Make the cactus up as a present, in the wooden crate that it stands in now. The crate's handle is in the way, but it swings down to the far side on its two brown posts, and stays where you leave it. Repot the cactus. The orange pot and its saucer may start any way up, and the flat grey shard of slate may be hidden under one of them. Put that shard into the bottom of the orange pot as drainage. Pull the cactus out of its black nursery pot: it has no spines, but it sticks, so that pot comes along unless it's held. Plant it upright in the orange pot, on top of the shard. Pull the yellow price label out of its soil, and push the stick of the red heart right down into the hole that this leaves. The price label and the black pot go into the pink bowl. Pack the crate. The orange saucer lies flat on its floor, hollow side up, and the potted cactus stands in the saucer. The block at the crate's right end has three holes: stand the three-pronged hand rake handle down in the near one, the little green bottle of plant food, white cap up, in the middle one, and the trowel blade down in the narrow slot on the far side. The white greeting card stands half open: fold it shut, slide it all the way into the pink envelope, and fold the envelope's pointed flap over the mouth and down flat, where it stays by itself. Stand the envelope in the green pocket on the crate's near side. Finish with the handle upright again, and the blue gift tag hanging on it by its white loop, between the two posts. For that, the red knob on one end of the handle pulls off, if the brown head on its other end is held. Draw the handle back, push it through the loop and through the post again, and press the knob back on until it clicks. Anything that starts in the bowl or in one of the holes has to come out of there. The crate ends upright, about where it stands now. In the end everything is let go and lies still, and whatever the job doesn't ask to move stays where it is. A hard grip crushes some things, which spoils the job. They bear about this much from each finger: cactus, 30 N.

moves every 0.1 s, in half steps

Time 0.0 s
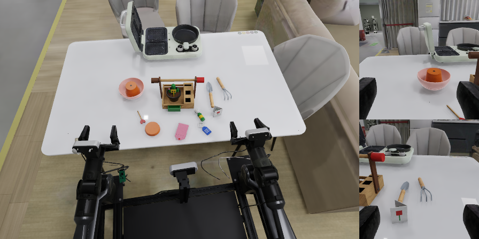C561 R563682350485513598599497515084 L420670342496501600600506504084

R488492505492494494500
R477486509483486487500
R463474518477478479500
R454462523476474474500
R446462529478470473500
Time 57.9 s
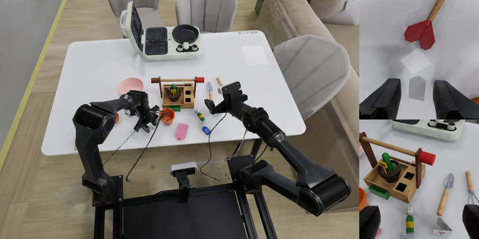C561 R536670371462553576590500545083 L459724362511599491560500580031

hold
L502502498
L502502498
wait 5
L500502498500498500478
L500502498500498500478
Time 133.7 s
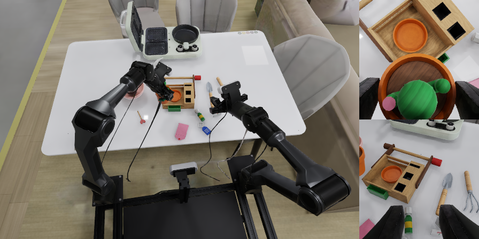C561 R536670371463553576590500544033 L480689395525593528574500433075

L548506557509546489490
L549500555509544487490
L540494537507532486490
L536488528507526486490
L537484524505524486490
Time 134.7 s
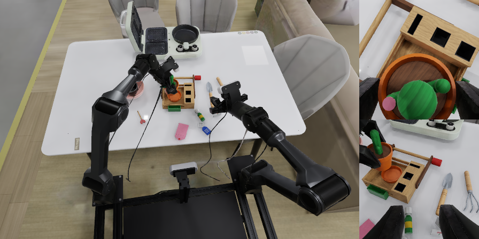C561 R536670371463553576590500544033 L490695411537590522545503411075

L528470506503512486490
L528470506503512486490
L528470506503512484490
L528468504501510484490
L524466498501506486490
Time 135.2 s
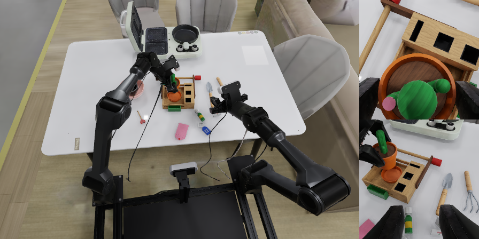C561 R536670371463553576590500544033 L491697414540590520538504408075

L522464493501504486490
L523462489501502486490
L523460489501502486490
L521462489501502486490
L521462489501502486490
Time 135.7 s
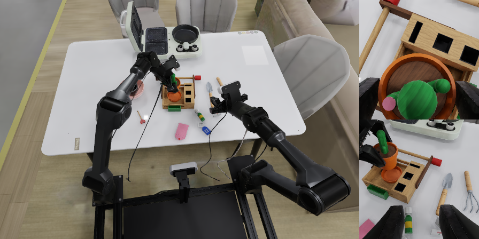C561 R536670371463553576590500544033 L492696413541589520537503407075

L519464491501502488490
L512470495501500492490
L506480496
L504490498
hold
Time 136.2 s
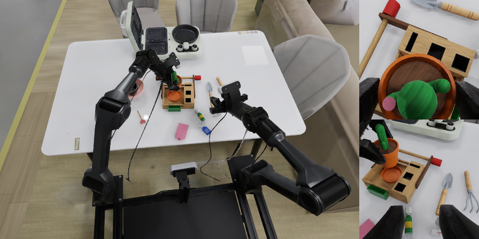C561 R536670371463553576590500544033 L494692413545587520537502407075

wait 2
L500512500
L500522502
L500534502
L500542504
L498544506
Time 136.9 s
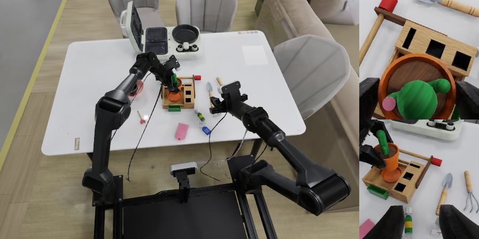C561 R536670371463553576590500544033 L494696412545587519537501407075

L498546506
L498546506
L498548506
L498548506
L496550506500500502490
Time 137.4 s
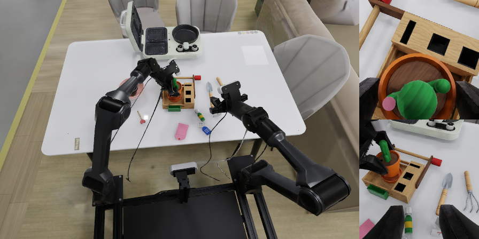C561 R536670371463553576590500544033 L494703412545587520537502407075

L496546506
L496544506
L496536504
L496530504
L496524502
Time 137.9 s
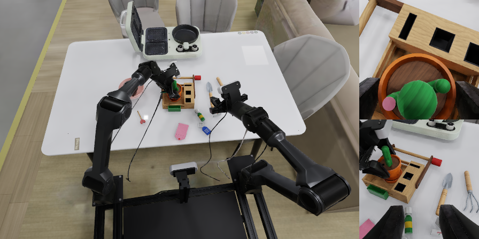C561 R536670371463553576590500544033 L494707412545587519537502407075

L496520502
L496518502500500504514
L496518502500500504510
L496518502500500502507
L496518500
